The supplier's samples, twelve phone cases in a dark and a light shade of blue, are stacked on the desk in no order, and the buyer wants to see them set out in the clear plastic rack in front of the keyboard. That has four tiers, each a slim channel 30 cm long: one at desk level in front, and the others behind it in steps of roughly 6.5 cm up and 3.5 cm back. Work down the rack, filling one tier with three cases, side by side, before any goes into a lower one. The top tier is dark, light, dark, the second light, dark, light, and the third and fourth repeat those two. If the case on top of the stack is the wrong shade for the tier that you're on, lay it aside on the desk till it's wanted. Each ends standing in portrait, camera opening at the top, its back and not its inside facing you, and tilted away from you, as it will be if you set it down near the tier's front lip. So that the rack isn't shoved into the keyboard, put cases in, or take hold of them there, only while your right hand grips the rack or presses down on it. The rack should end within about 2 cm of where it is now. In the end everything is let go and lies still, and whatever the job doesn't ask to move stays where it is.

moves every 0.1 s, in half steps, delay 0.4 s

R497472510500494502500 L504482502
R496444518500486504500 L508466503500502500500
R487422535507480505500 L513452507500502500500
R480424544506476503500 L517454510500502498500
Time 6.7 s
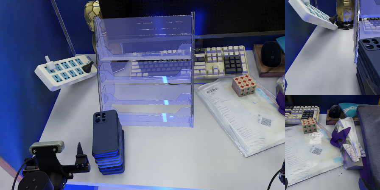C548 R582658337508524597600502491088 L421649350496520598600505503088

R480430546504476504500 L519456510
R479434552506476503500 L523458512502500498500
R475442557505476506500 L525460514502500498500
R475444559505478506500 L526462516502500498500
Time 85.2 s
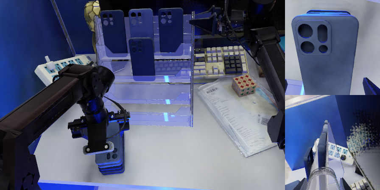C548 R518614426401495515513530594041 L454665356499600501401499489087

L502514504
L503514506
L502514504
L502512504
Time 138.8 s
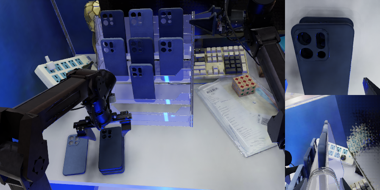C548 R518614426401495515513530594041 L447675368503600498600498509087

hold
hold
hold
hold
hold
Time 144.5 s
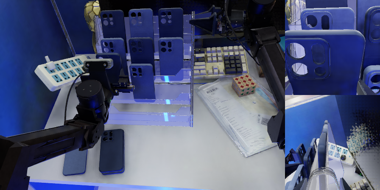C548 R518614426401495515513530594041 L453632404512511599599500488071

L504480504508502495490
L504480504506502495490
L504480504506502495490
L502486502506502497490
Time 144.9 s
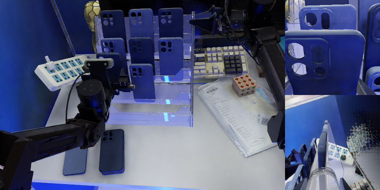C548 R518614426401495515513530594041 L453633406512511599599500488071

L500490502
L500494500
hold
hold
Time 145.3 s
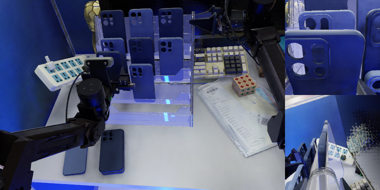C548 R518614426401495515513530594041 L454632406513509599599499487071

L500524500494500501490
L500544502490500501490
L500540502492500501490
L500536500492500499490
L500532500494500499490
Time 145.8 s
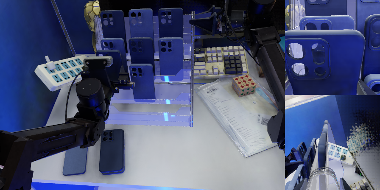C548 R518614426401495515513530594041 L454631406513507599599499487071

L498536500492500501490
L498530500
L498522500496500500490
L500520498
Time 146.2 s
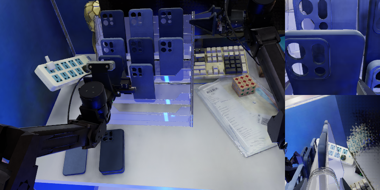C548 R518614426401495515513530594041 L454638407514512598599499487071

L500518498496500500490
L500520500
L500516500
L500516498496498498490
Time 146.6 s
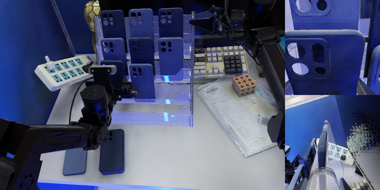C548 R518614426401495515513530594041 L454643407514516598599499486071

L500512498
L500512498
L498510498
L498504500498500500514
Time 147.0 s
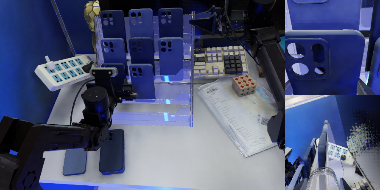C548 R518614426401495515513530594041 L454645407514517598599499486071

L500504500500500500509
L500504498498500500506
L500504498
L500506498
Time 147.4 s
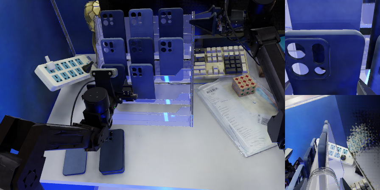C548 R518614426401495515513530594041 L454646407514518597599498487072

L500504498
hold
hold
hold
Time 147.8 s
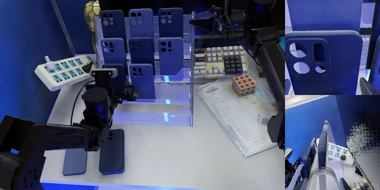C548 R518614426401495515513530594041 L454647407514518597599498487080

hold
hold
L499498494
L499498486
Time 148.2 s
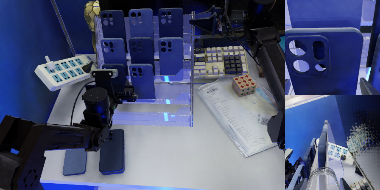C548 R518614426401495515513530594041 L454647407513519597599498487080

L498500474492498501508
L495502466484498502508
L492510457470496501505
L489520449460494502500
L487530445454492502500
L487534445454492502500
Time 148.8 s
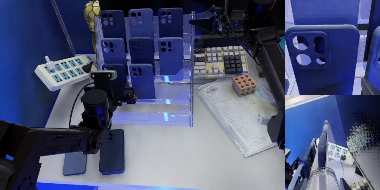C548 R518614426401495515513530594041 L454646403514522597599498486085

L485540445454492502500
L487540445454492502500
L487540447454494502500
L487542449454494502500
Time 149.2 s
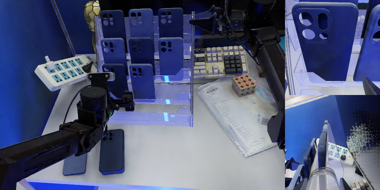C548 R518614426401495515513530594041 L452649394511543589599495490087

L489544449454494502500
L489544449454494502500
L489546453454494502500
L490544457454494502500
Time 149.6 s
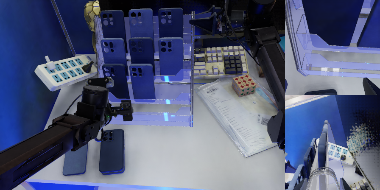C548 R518614426401495515513530594041 L450656385508567574600494495087

L490540463454494502500
L491534467454494502500
L491530471454494502500
L491528473454494502500
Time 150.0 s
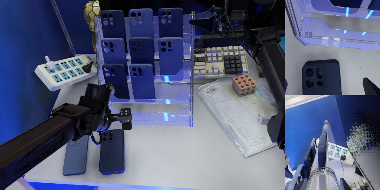C548 R518614426401495515513530594041 L449664377505585553600494500087

L494518480470496501500
L494516480472498503500
L495514484472498503500
L494518482470496503500
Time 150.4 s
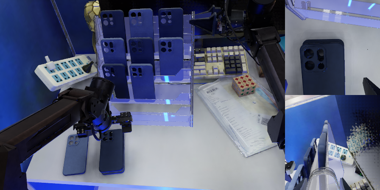C548 R518614426401495515513530594041 L448671372503596528600495505087

L494516482474496502500
L495516484478498502500
L495518486480498502500
L495512488486498501500
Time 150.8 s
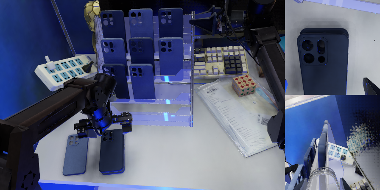C548 R518614426401495515513530594041 L447674370502599512600497507087

L497506492492500501500
L497502494
L497502494
L495502494
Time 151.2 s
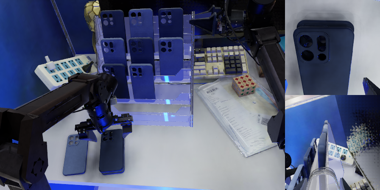C548 R518614426401495515513530594041 L447677368502600500600498509087

L495502494
L498502496
hold
hold
hold
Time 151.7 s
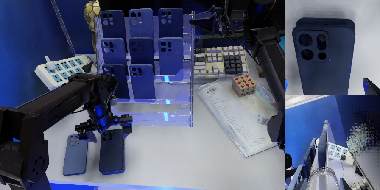C548 R518614426401495515513530594041 L447677368502600499600498509087

hold
L500512498498504500500
L500522496498508500500
L500520496500506500500
L500516500
L500516502
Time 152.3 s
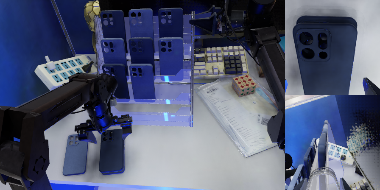C548 R518614426401495515513530594041 L447678367502600497600499509087

L500518502
L500518502
L500516502
L500514502
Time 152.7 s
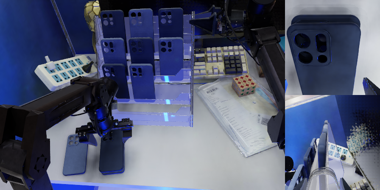C548 R518614426401495515513530594041 L447681367501600497600499506087

L500512502
L500508502
L500504500
L500504500500500500471
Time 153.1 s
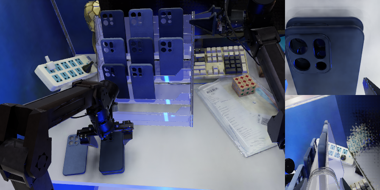C548 R518614426401495515513530594041 L447684367501600497600499506087

L500504500500500500471
L500502500500500500483
L500502500500500500488
L500502500500500500488
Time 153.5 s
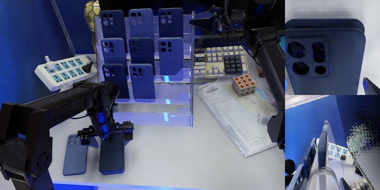C548 R518614426401495515513530594041 L447685367501600497600499506081

L500502500500500500488
L502490502
L502478502
L511458505510502499490
L519446506518502500490
L534430517530502499490
L540424524536502499490
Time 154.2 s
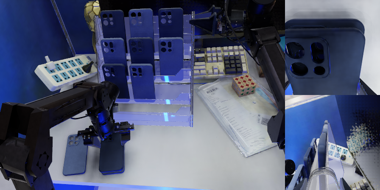C548 R518614426401495515513530594041 L447685367502600497600499506071

L547420534544502498490
L552422537546500498490
L556426539546500498490
L556426541546500498490
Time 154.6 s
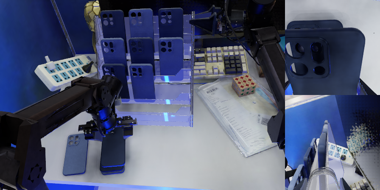C548 R518614426401495515513530594041 L451675369502600509600498503071

L558426543546500498490
L560424544546498498490
L563426546548498495490
L561428548548500495490
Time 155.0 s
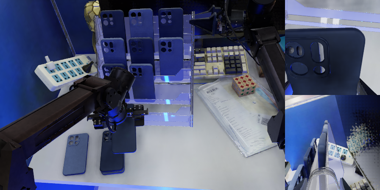C548 R518614426401495515513530594041 L462661374504594535600496499071

L563430550548500495490
L565430552548500495490
L561436548548502497490
L555440547550502497490
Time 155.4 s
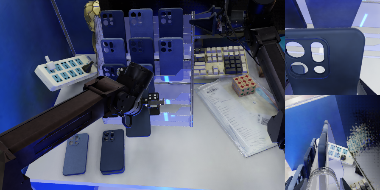C548 R518614426401495515513530594041 L473649381505581558600496496071

L546450544550500495490
L540458538548500495490
L533462533548502495490
L529462531550502495490
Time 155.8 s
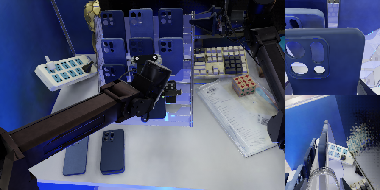C548 R518614426401495515513530594041 L485639389508562578600497492071

L525464528550502495490
L522466524550502493490
L513468515534502495490
L509470513526500494490
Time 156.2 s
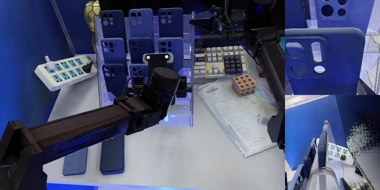C548 R518614426401495515513530594041 L493635394511539591599499489071

L509476513522500494490
L509486513520500496490
L507488513512500497490
L507486513508500495490
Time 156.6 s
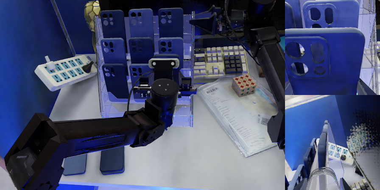C548 R518614426401495515513530594041 L496633397513517598599501487071

L505488516506500495490
L507486511506502495490
L505484506506502495490
L504482502506502495490
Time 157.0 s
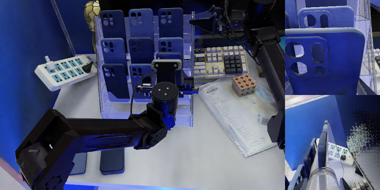C548 R518614426401495515513530594041 L498633399513510599599502487071

L504482502504500496490
L504484502
L502486502
L502490500
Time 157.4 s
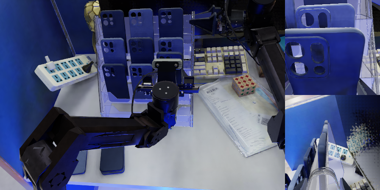C548 R518614426401495515513530594041 L498633400513509599599502486071

L502492500
L500492500
L500494500
L500496500
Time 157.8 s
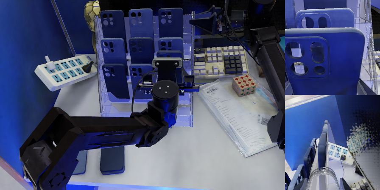C548 R518614426401495515513530594041 L498632401513509599599501486071

L500496500
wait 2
L498520502496500498490
L498542502492500499490
L500540500492502501490
L500546500492502503490
L502544502492502503490
